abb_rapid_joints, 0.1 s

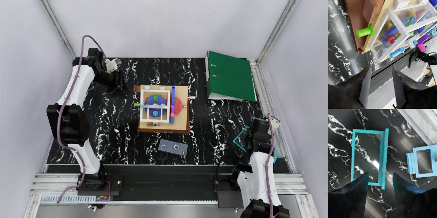R joints -17 40 20 -29 18 18, 182 -402 76, 52 -48 -71, -66 -75 2, 40. L joints -2 106 98 -69 38 -7, 352 189 210, 17 -63 -76, -4 -78 63, 36. Camera -178 10 968, 51 1 -86, 0 -100 -1
T_ROB_R: MoveAbsJ [-16.5,39.7,19.9,-28.9,17.9,17.7], vmax, fine, tool0;
T_ROB_R: g_MoveTo 40.3;
T_ROB_L: MoveAbsJ [-1.6,105.6,98.3,-69.3,38.3,-7.4], vmax, fine, tool0;
T_ROB_L: g_MoveTo 35.7;

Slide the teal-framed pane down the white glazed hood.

T_ROB_R: MoveAbsJ [-19.6,40.7,18.2,-25.7,17.8,19.4], vmax, fine, tool0;
T_ROB_R: g_MoveTo 40.0;
T_ROB_L: MoveAbsJ [-1.6,105.5,97.2,-70.0,38.4,-7.3], vmax, fine, tool0;
T_ROB_L: g_MoveTo 36.3;
